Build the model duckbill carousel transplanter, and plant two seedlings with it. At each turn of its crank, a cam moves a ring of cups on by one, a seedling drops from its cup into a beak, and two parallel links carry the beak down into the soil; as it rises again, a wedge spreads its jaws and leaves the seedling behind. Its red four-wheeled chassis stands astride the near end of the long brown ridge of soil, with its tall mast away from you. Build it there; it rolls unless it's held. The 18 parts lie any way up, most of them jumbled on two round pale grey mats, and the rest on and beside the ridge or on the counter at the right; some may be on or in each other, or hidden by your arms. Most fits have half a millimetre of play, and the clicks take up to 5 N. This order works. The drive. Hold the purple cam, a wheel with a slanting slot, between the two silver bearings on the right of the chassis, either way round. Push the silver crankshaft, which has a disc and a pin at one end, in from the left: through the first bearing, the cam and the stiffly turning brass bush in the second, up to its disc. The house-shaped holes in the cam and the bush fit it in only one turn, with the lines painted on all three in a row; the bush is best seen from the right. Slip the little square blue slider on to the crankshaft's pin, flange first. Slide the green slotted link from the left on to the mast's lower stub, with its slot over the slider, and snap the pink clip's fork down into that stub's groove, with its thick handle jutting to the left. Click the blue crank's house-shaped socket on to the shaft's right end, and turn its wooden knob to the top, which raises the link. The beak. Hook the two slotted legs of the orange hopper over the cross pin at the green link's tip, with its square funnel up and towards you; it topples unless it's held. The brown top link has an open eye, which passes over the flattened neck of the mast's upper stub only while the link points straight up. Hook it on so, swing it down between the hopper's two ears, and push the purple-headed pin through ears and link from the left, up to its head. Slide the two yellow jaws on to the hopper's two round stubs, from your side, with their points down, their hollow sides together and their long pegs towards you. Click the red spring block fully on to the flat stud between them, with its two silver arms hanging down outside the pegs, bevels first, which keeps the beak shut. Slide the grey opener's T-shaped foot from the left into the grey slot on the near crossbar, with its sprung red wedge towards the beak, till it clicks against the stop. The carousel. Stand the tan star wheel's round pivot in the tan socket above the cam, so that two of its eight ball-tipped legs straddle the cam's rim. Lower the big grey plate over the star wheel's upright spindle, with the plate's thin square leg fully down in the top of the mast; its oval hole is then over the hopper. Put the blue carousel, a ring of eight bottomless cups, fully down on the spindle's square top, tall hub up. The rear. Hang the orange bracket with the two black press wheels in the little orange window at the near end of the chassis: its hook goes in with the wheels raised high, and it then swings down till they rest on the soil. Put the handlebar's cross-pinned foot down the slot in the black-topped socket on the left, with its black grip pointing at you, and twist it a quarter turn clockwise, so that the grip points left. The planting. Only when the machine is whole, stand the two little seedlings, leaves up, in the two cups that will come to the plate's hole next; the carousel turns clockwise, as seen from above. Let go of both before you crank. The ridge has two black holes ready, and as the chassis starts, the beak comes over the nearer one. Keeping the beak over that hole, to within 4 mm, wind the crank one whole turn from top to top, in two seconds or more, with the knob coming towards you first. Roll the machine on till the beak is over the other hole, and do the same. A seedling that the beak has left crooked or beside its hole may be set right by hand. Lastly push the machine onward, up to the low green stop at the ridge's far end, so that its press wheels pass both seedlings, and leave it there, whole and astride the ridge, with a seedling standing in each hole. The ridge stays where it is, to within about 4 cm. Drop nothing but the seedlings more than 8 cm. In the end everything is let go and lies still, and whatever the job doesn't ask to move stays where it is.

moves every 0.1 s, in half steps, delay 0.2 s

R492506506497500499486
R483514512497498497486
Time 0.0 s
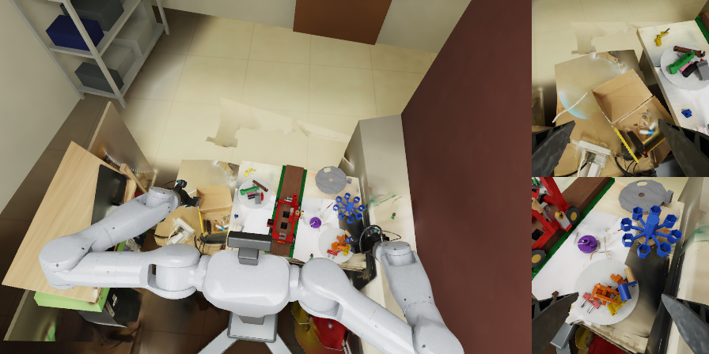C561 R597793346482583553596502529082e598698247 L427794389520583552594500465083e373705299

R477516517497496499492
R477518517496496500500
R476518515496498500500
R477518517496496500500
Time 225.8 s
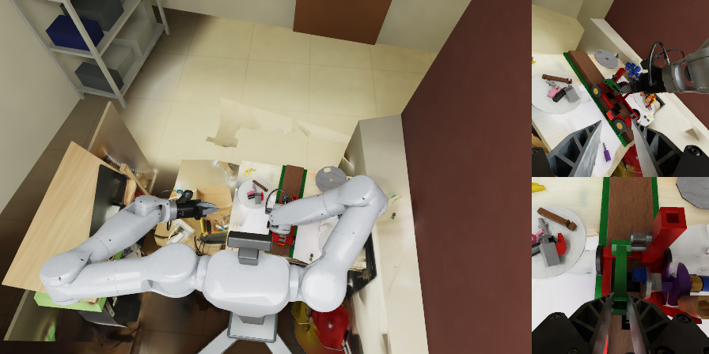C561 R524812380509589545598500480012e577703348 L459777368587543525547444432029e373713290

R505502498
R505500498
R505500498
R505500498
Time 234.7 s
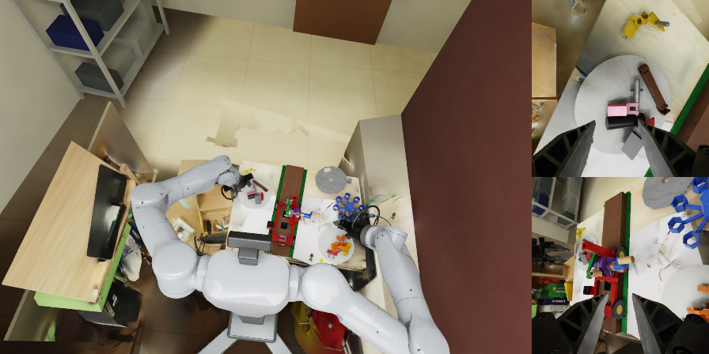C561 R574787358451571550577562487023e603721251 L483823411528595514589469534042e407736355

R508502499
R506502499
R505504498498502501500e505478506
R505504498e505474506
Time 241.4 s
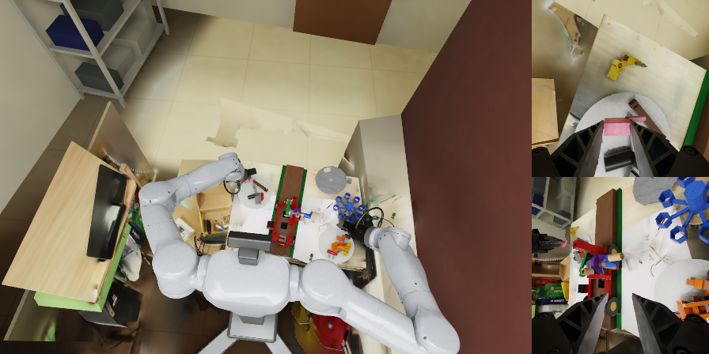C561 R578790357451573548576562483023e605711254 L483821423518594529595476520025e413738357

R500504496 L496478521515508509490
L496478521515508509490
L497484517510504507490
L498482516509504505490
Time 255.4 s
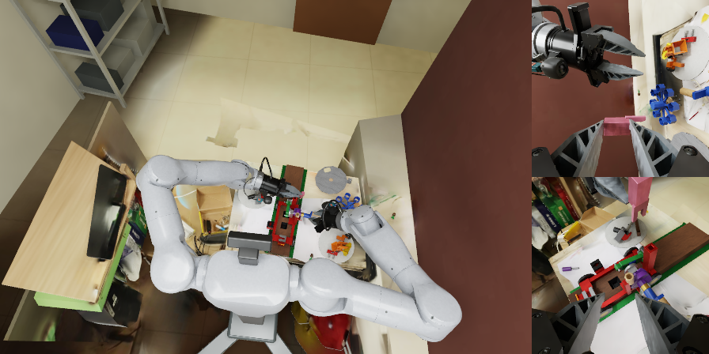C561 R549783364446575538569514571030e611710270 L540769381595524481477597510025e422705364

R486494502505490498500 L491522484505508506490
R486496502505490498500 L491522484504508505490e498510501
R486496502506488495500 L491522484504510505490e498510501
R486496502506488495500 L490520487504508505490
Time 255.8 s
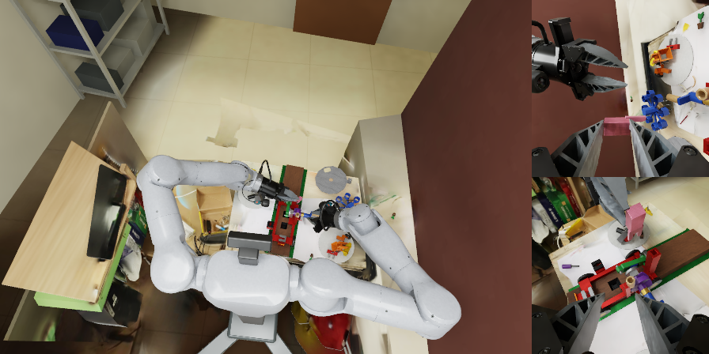C561 R547782364446575537564508576030e611711271 L537774377592530476473595515025e423705364

R487496501504494498500 L496510495
R489496500504494498500 L496512491502504504490
R489496500504492498500 L492518488504508505490
R487494501504490498500 L492520486504508505490
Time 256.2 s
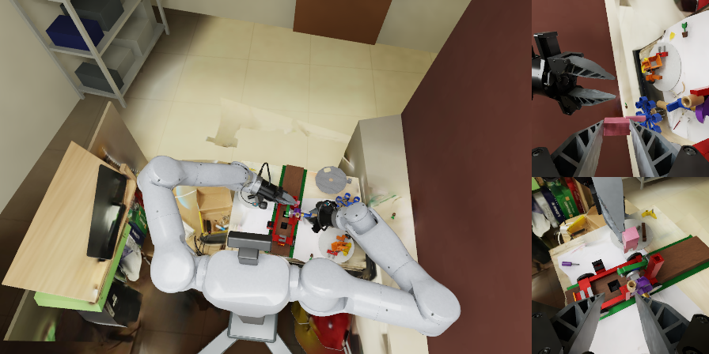C561 R546782365446576537560504580030e611712273 L535778375590533472471594519025e423706364

R488496503505492498500 L493516490502506505490
R490496502505494498500 L494516487502506504490
R489496500504494498500 L495514489503506503490
R489496500504494498500 L495512494503504503490
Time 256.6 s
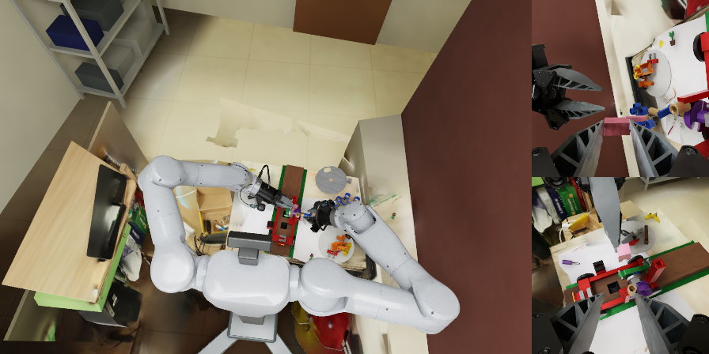C561 R544781365446576536556501583030e612712274 L534782373587537469469592522025e423707365

R491498500502494499500 L497510493503504503490
R491498500502494499500 L497510493503504503490
R494496501504494498500 L497510493501504502490
R494496501504494498500 L499508492501504502490
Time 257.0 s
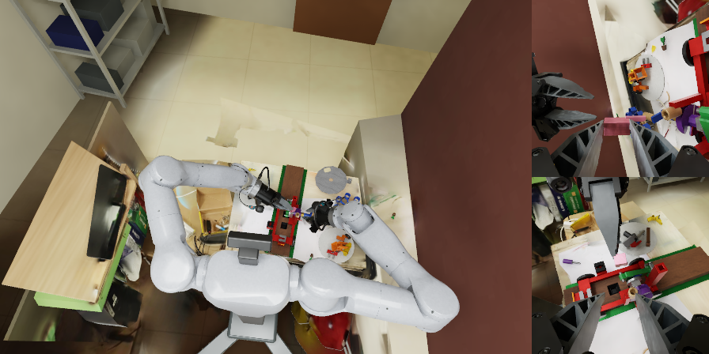C561 R543781365446576536554498584030e612712275 L532784372586539467468591525025e424707365

R494498501 L499508494501504502490
R494498501 L500504496
R494498501502496499500
R492496501503494497500
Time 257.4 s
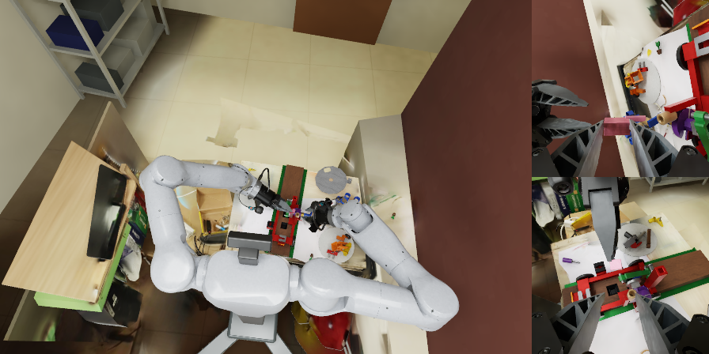C561 R542781366446576536551496586030e612713276 L532786370584541466467590527025e424707365

R489496500503492497500
R489496500504492498500
R491498500502494499500
R491498500502494499500
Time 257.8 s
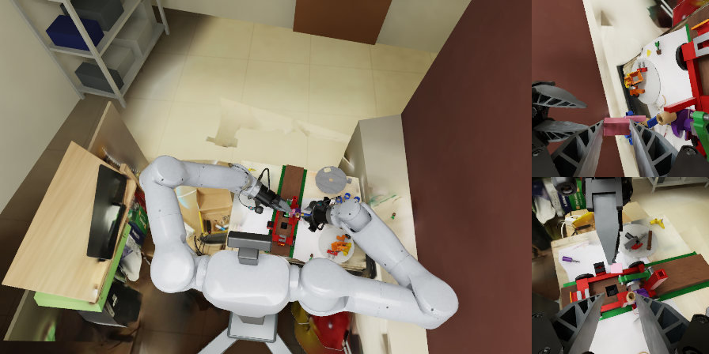C561 R541780366446577535548494587030e612713277 L532786370584541465467590527025e424707365

R491498500504494498500
R494498501504494498500
R491496500504494498500
R491496500504494498500
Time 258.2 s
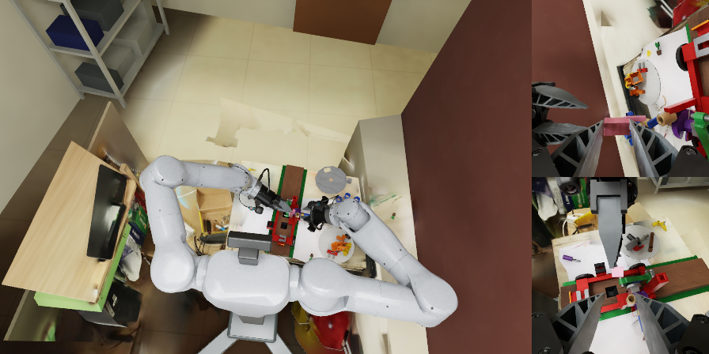C561 R540780366446577535545491589030e612714278 L532786370584541465467590527025e424707365

R491496500502494499500
R491498500502494499500
R492498501503494497500
R494498501
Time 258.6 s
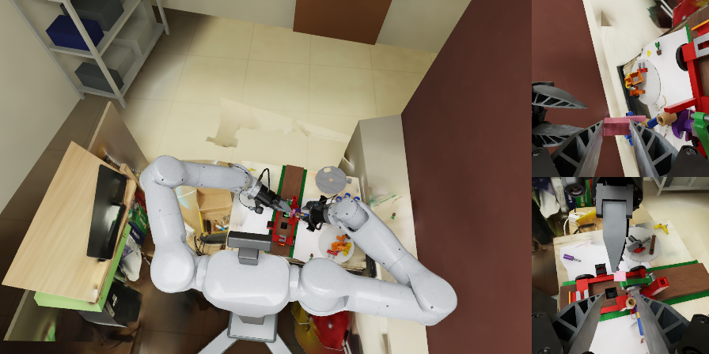C561 R539780366446577534542490590030e612714279 L532786370584541465467590527025e424707365

R496498500
hold
hold
hold
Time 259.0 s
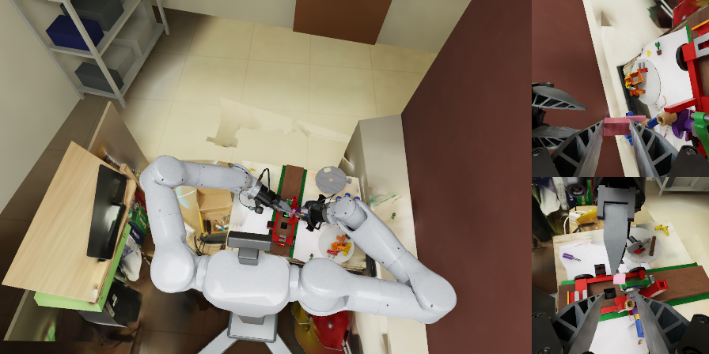C561 R538780367446577534540488591030e612715280 L532786370584541465467590527025e424707365

hold
hold
hold
hold
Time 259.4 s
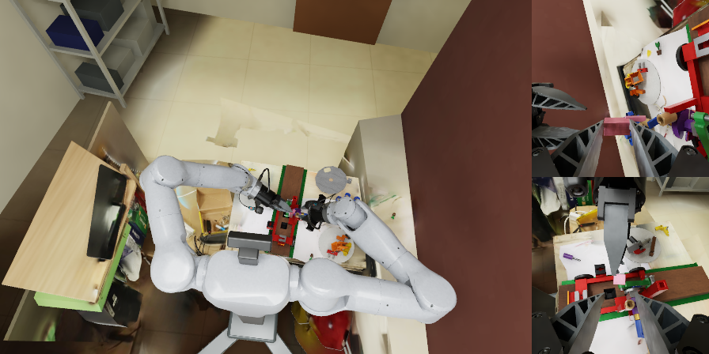C561 R538780367446577534540488591030e612715280 L532786370584541465467590527025e424707365

R496504502
R493510503
R493512503
R493512503498502501500
R495512504
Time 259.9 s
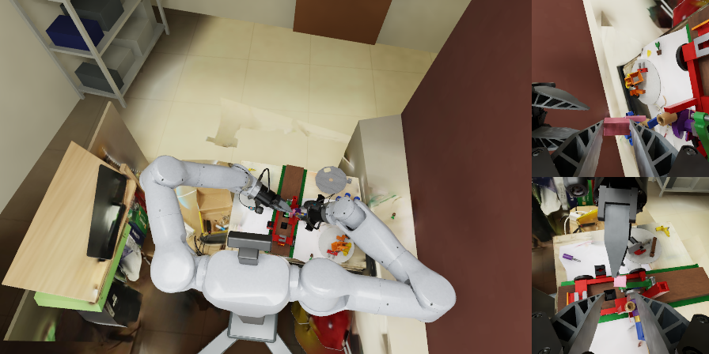C561 R537780367446577534539487591030e613715281 L532786370584541465467590527025e424707365

R495512502
R496510502
R496510502
R499510503497502499500
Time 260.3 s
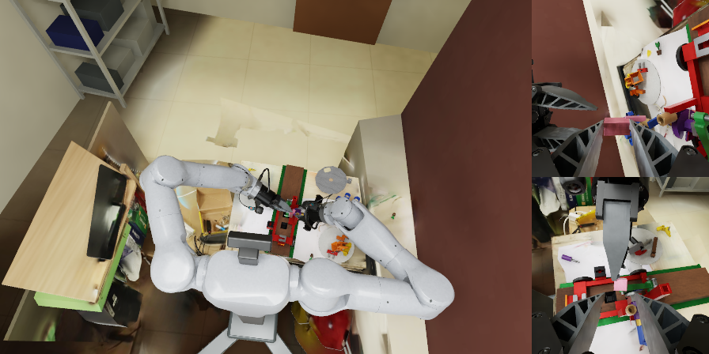C561 R535782368446577534540488591030e613716283 L532786370584541465467590527025e424707365

R498508501
R499506503
R498506501
R498506501
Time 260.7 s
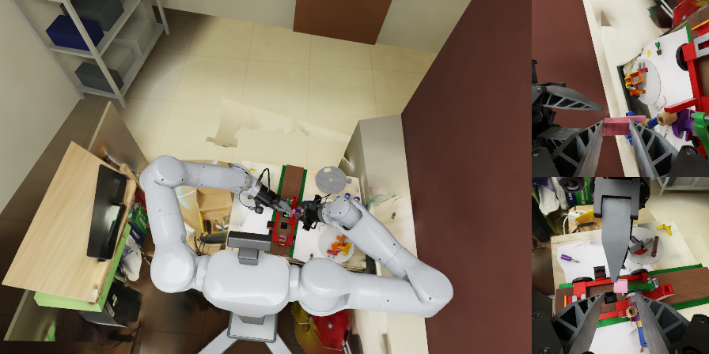C561 R535783368446577534540488591030e613717284 L532786370584541465467590527025e424707365

R498506501
R498508501
R499508503
R499508503
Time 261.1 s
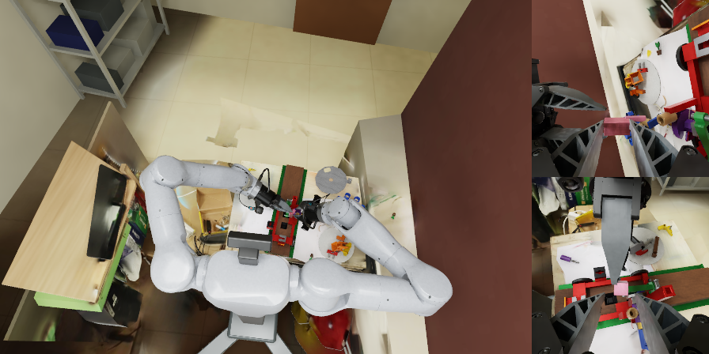C561 R534784368446577534540488591030e613717285 L532786370584541465467590527025e424707365

R499508503
R498508501
R498506501
R501506502
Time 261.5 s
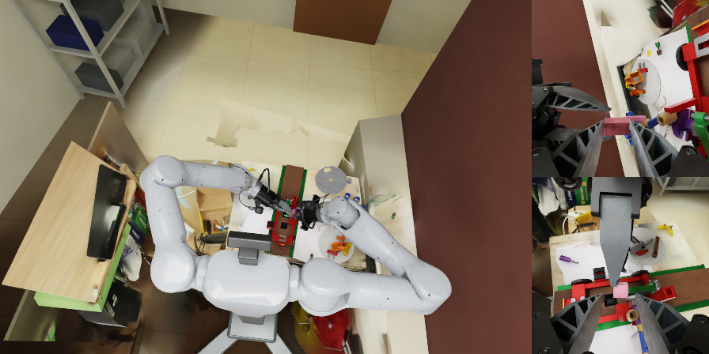C561 R533785369446577534540489591030e613718286 L532786370584541465467590527025e424707365

R501506502
R503504501
R502502499500500500471
R502502499500500500471
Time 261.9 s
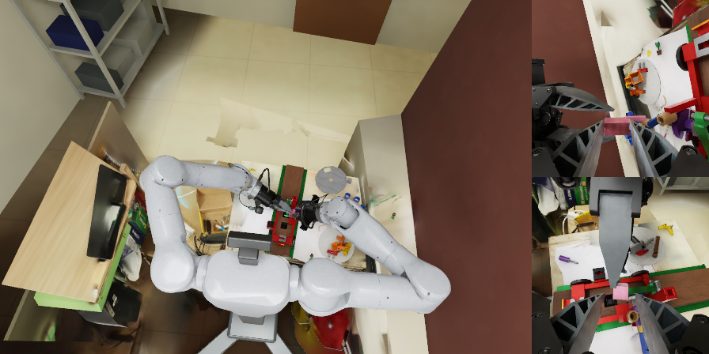C561 R533786369446577533540489591030e613718287 L532786370584541465467590527025e424707365

R502502499498500501484
R502502499498500501488
R502502499500502500488
R502502499500502500488
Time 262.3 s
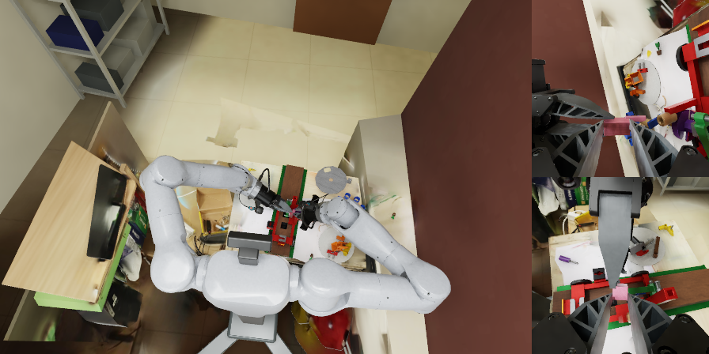C561 R533786369446577533540489591013e613718287 L532786370584541465467590527025e425707365

hold
hold
hold
hold
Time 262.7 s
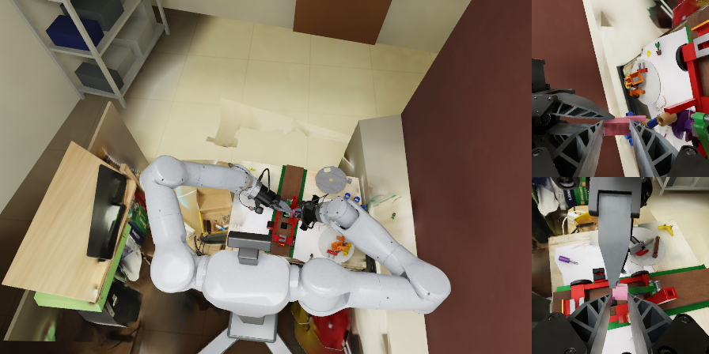C561 R533786369446577534541489591013e613718286 L532786370584541465467590527025e425707365

L498500501500500500514
L498500501500500500512
L500500500500500500509
hold
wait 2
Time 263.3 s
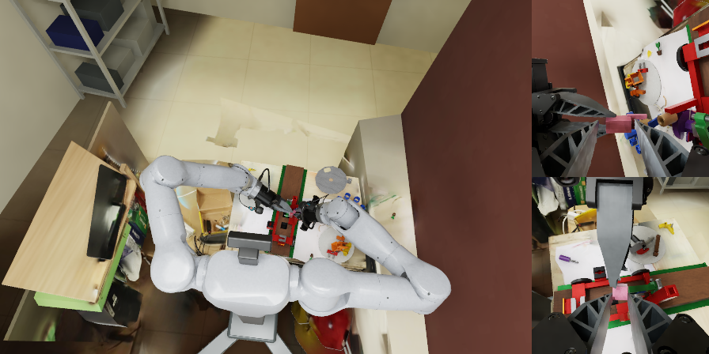C561 R533786369446577533541489591013e613718286 L532786370584541465467591527035e424707365

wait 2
L493498503
L487494506
L485492507
L485494505
L489496500
L491498500
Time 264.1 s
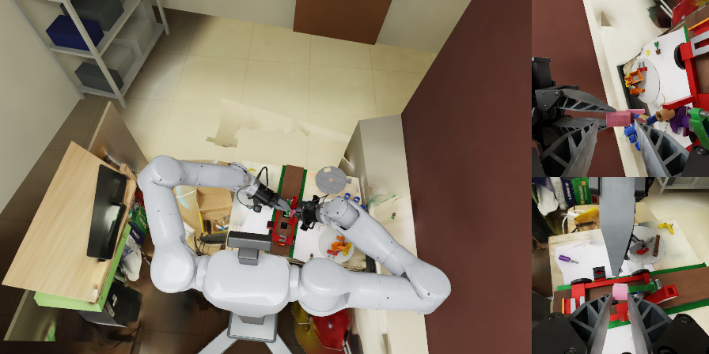C561 R533786369446577534541489591013e613718286 L530785371584541465467590527035e423706364

L491496500
L489496500
L489496500
L491498500
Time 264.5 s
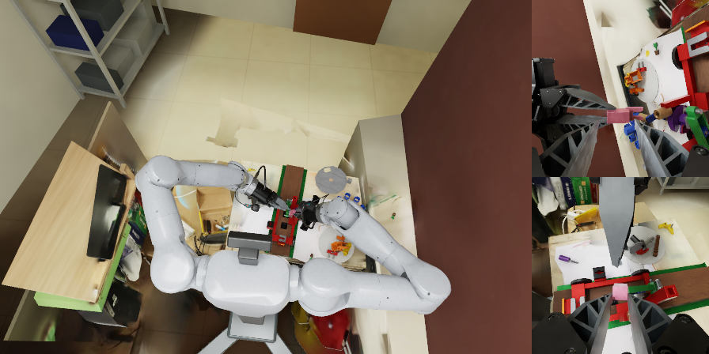C561 R533786369446577534541489591013e613718286 L528784372584541465467590527035e422705364

L492498501
L491498500
L492498501
L492498501
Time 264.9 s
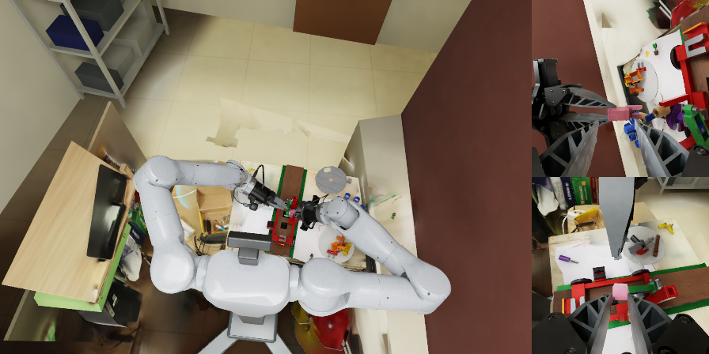C561 R533786369446577534541489591013e613718286 L526783372584541465467590527035e420705363

L492498501
L492498501
L492496501
L492496501
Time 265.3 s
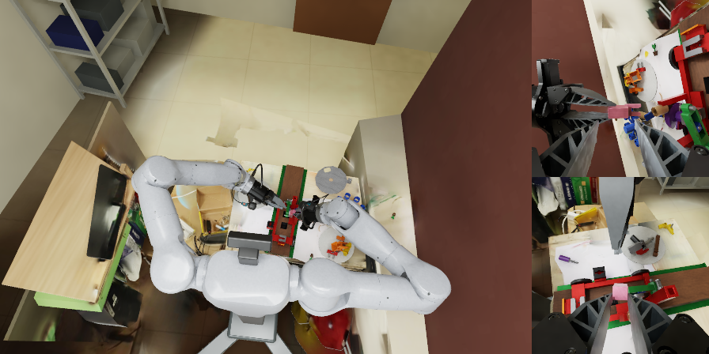C561 R533786369446577534541489591013e613718286 L525782373584541465467590527035e420704363

L493498499
L495500498
hold
hold
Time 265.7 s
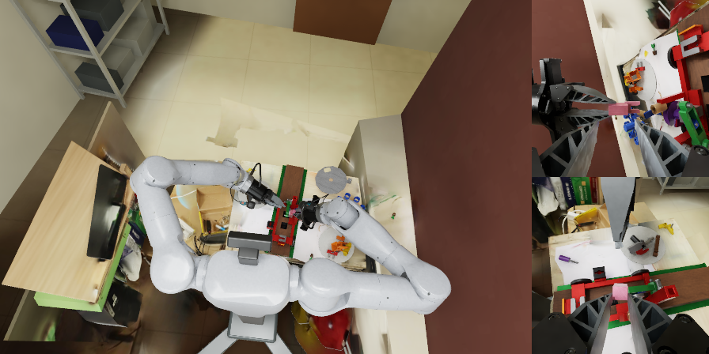C561 R533786369446577534541489591013e613718286 L524782374584541465467590527035e419704363

hold
R499504507498498496490 L487500499
R497508517495496494490 L477498502
R494510520494496492490 L472498506
R494510520496496491490 L472498506
R494506516498496495490 L477498504
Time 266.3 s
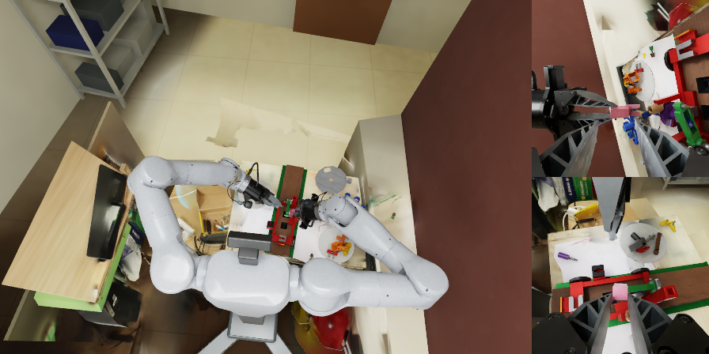C561 R533787371448580531539490591013e613720290 L520782374584541465467590527035e417704362

R495506518496496495490 L477498504
R496510520494496492490 L475498503
R493510523494494492490 L471498504
R493510523495494494490 L471498504
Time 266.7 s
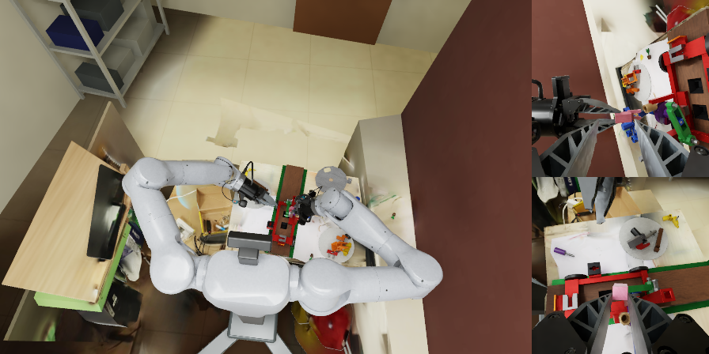C561 R532789374452583527536491593013e612722297 L515781375584541465467590527035e413703360

R495510522494494492490 L471498504
R494512520494494492490 L472498506
R492510521494496492490 L472498506
R494512520494496492490 L472498506
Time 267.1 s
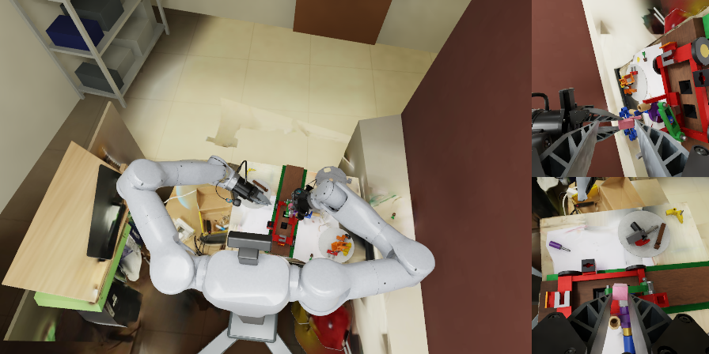C561 R531791379456587522532492594013e610725306 L510781375584541465467590527035e410703358

R492510521494494492490 L471498509
R495512522494494492490 L471498509
R495512522494496492490 L470498507
R495512522493496490490 L470498507
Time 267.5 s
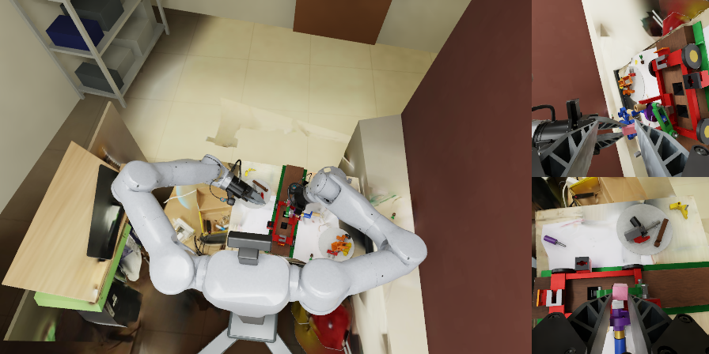C561 R530793383461590517528494596013e607726314 L504780376584541464467591527035e407702356

R494510520493494490490 L471498509
R494510520496494491490e479484540 L471498509
R496512520497496493490e481484535 L471500509
R496510520497496493490 L471500509
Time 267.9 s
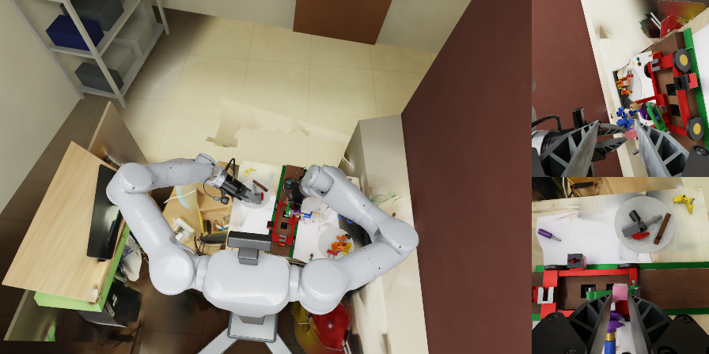C561 R529795387466593512524496597013e603726322 L498780377584541464467591527035e404702354

R497510517495496494490 L471498509
R498512514495496494490 L473498508
R498512514496498495490 L476498506
R496510511496498495490 L478500505
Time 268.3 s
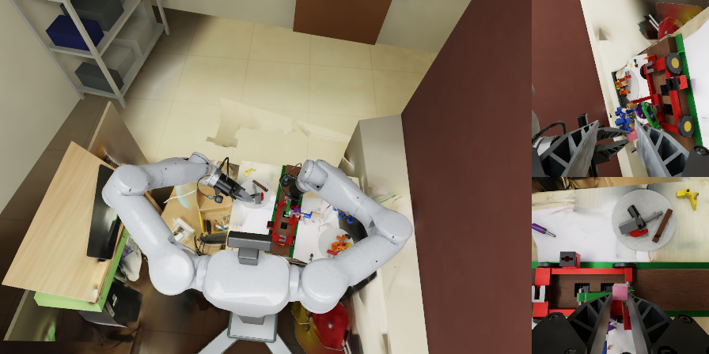C561 R528797390470595509522498598013e599724328 L493779378584541464467591527035e401702353

R498510510498496495490 L481498506e501488497
R500510509498496495490 L483500506e504486498
R499508507e488486516 L485500505
R499506507e490484513 L488500503
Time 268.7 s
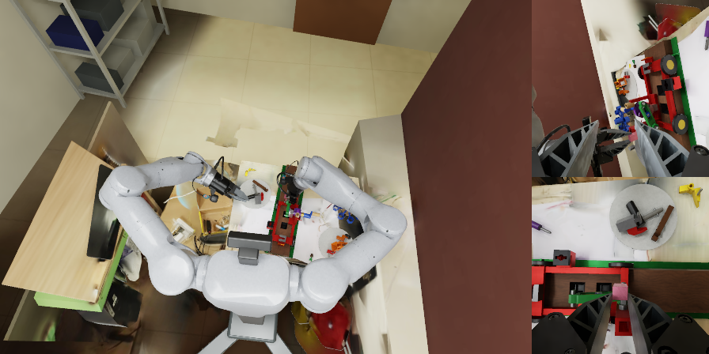C561 R528799393474596506519499598013e596723332 L488779379584541465467591527035e400701351

R502508505 L495500502
R503510501
R501512497
R501514497 Le509488505
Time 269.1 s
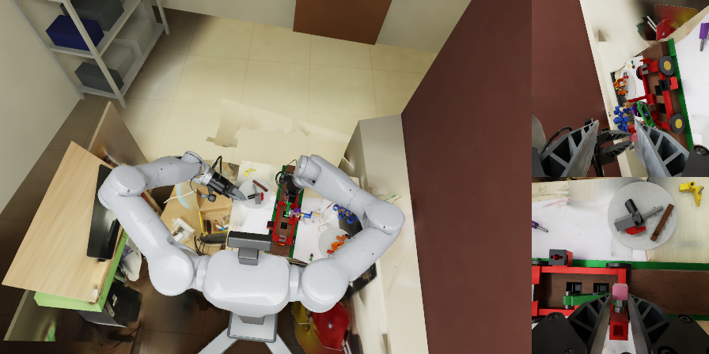C561 R528800395475597506519499598013e595722334 L487779379584541465467591527035e400700351

R503514497 Le511488504
R503514497
R503514497
R503512497e496492506
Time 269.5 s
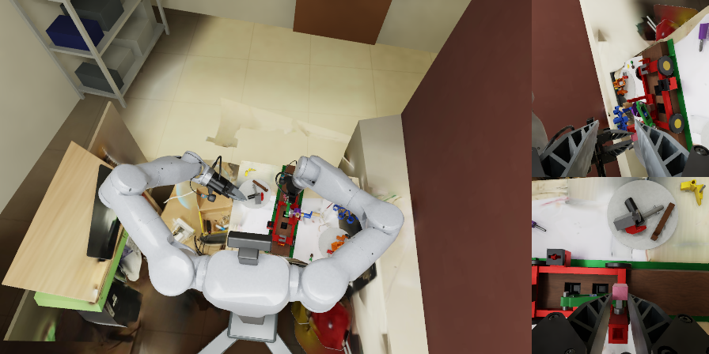C561 R527802395474597506519499598013e594722334 L486779379584541465467590527035e401699352

R501510497e494490507
R503506501
R503506501
R502510499
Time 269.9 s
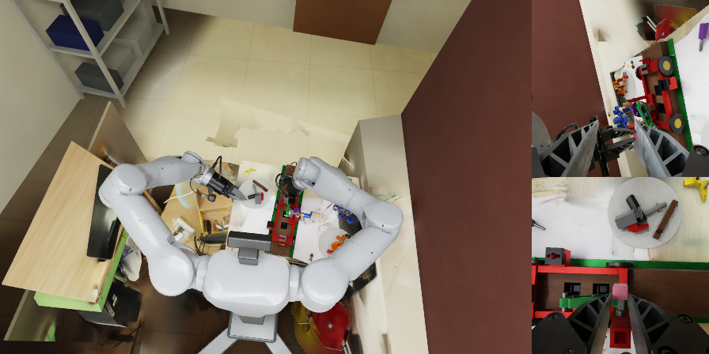C561 R528803394475597505519499598013e594721335 L486779379584541465467590527035e401699352

R502510499 Le508490503
R503510497 Le509490505
R503510497
R503512497
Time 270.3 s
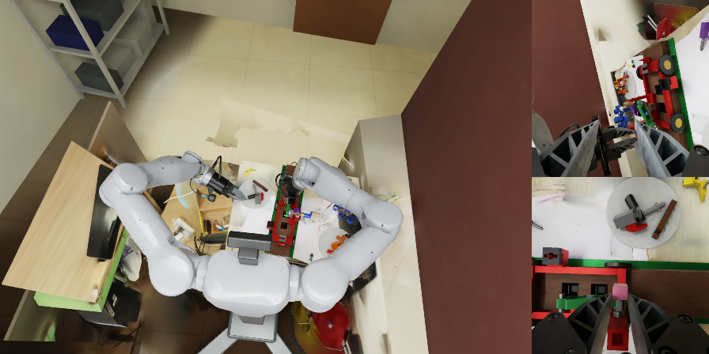C561 R528804395474597506519499598013e594721335 L486779379584541465467591527035e402699352

R503512497
R501510497e496492506
R501506497e496492506
R504500500
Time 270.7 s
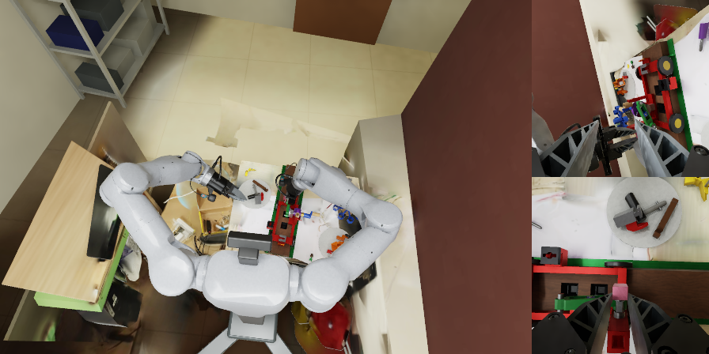C561 R527806394474596506519499598013e594722335 L486779379584541465467590527035e402698352

hold
hold
hold
hold
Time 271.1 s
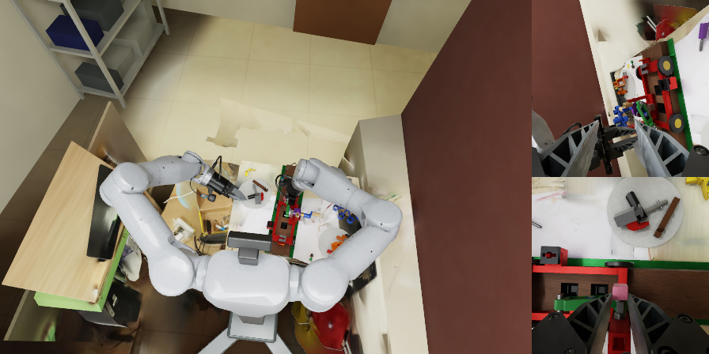C561 R528806394475597506519499598013e594721335 L486779379584541465467590527035e402698352

R502502499
R502504499497500499490
R502506499
R498506501
R498506501
R500508500
